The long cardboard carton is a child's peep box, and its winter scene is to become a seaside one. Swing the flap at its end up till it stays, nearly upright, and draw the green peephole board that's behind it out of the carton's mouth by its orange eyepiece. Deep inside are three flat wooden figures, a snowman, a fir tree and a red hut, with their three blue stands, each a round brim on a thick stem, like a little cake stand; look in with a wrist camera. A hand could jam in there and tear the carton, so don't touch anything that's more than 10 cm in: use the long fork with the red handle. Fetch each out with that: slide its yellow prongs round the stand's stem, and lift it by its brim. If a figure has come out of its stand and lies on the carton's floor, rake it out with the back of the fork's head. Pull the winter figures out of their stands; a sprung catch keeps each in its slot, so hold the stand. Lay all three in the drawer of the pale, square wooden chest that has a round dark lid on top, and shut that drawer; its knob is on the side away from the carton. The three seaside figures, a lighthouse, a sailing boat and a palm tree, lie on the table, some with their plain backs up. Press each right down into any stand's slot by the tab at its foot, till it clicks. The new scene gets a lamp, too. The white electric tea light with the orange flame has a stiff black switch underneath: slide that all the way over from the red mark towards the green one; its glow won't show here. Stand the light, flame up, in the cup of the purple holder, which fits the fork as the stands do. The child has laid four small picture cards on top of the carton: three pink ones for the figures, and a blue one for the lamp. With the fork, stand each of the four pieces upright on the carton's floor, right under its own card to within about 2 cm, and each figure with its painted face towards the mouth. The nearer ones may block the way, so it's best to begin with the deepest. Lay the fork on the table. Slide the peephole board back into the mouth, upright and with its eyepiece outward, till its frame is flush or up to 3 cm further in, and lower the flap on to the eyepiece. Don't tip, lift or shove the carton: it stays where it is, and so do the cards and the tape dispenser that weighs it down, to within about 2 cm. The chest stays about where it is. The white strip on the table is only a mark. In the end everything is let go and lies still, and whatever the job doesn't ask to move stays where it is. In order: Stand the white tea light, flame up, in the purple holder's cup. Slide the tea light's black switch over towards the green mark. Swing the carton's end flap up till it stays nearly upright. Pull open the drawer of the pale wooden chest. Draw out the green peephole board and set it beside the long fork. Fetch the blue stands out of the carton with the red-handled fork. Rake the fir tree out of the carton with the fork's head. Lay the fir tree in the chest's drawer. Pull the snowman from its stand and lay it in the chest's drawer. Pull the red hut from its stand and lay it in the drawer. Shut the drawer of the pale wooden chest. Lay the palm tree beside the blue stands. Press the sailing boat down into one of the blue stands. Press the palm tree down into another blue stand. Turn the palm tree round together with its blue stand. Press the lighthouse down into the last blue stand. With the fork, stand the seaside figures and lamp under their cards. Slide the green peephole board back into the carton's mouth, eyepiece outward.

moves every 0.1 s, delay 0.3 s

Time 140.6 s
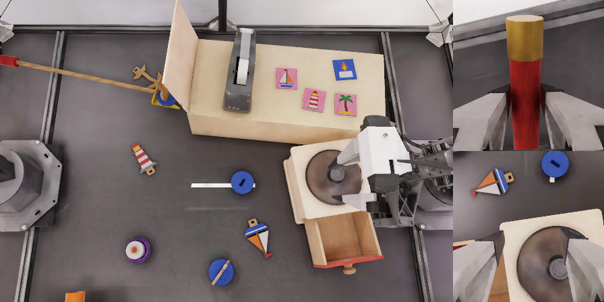C572 R544638284444583501500498600044 L361687368498600497525503597022

L537497482501514500490
L531497486502511500490
L531497486501509500490
L533498485501507500490
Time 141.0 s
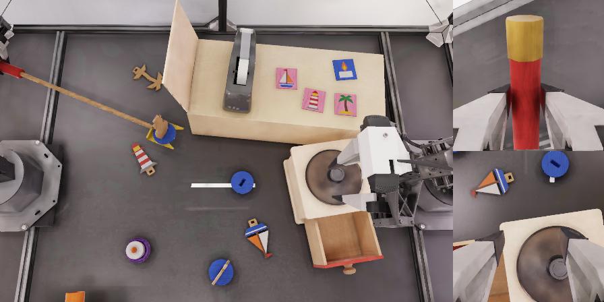C572 R544638284444583501500498600044 L368687363498600498542503591022

L531497487501506500490
L532498486501505500490
L534498484501505500490
L531498486501505500490
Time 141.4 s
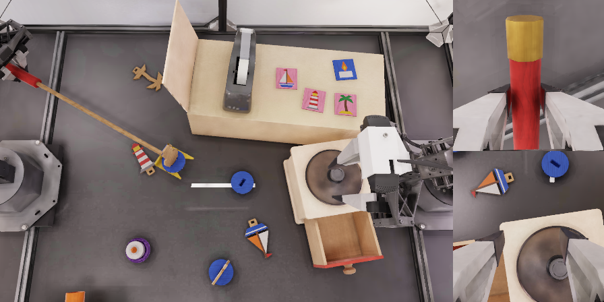C572 R544638284444583501500498600044 L379686358497600498552503586022

L532498486501505500490
L533498484501504499490
L530498485501504499490
L530498486501504499490
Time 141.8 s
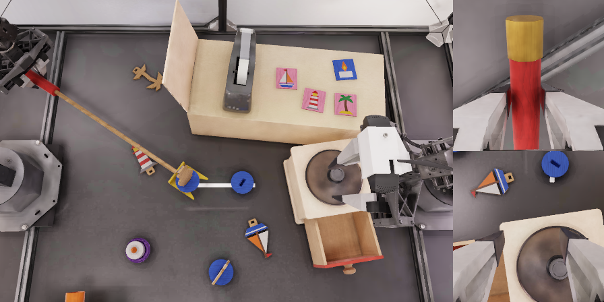C572 R544638284444583501500498600044 L391686353497600499556503583022

L530498486501504500490
L528499486500504500490
L520499490500503500490
L514502492500502500490
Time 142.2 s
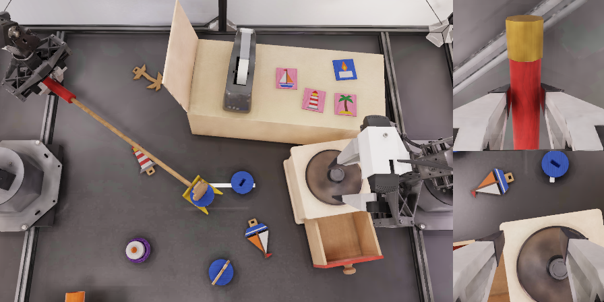C572 R544638284444583501500498600044 L401686349497600500560502580022

L512504493500502500490
L512504494
L510505493500502500490
L508505494
